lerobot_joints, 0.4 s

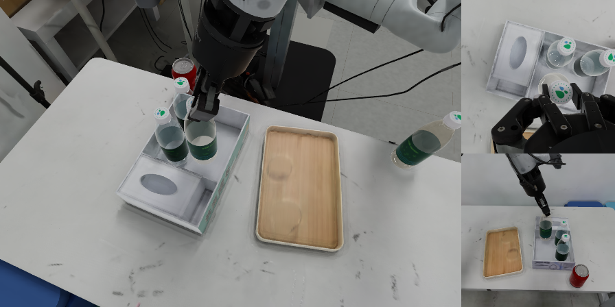R joints 73 83 125 -73 -8 -69 -23, 528 -95 255, 24 -28 -93, -77 -63 -1, 32. Camera 685 126 595, -34 -31 -89, -68 74 0
{"j1.pos": 72.7, "j2.pos": 83.1, "j3.pos": 124.7, "j4.pos": -72.6, "j5.pos": -8.0, "j6.pos": -68.6, "j7.pos": -22.6, "grip.pos": 38}

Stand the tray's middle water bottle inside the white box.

{"j1.pos": 70.8, "j2.pos": 82.7, "j3.pos": 123.6, "j4.pos": -82.0, "j5.pos": -9.2, "j6.pos": -57.9, "j7.pos": -22.5, "grip.pos": 24}
